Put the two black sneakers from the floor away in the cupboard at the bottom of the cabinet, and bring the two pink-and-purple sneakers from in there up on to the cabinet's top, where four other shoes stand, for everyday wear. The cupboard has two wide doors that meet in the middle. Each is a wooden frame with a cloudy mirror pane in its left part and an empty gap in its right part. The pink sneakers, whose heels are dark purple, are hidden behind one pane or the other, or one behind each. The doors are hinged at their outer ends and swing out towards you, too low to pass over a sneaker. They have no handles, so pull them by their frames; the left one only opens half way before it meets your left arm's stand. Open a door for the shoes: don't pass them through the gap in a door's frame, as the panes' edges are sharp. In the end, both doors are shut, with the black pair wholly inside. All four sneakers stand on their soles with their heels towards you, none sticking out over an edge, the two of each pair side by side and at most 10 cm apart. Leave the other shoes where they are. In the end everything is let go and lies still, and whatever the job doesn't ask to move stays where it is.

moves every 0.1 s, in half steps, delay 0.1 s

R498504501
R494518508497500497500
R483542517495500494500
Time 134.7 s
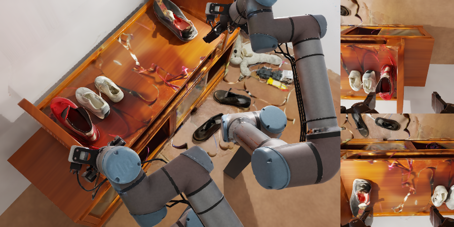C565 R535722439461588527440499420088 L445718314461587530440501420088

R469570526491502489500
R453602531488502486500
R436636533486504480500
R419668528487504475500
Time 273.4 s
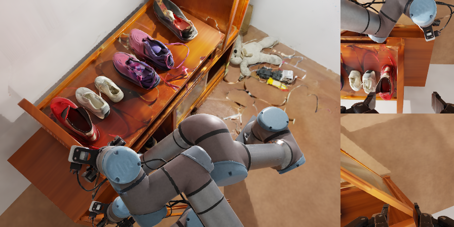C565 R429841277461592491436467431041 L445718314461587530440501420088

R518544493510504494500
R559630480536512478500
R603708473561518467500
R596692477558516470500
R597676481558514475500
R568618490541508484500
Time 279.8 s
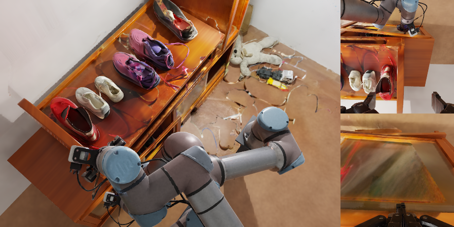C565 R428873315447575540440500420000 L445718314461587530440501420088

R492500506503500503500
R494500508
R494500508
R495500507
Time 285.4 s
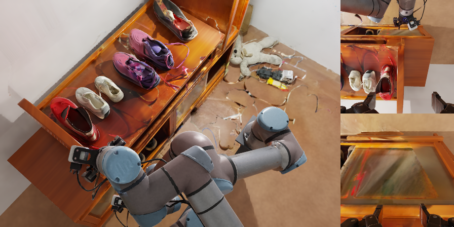C565 R438863311446573541440501420060 L445718314461587530440501420088

done
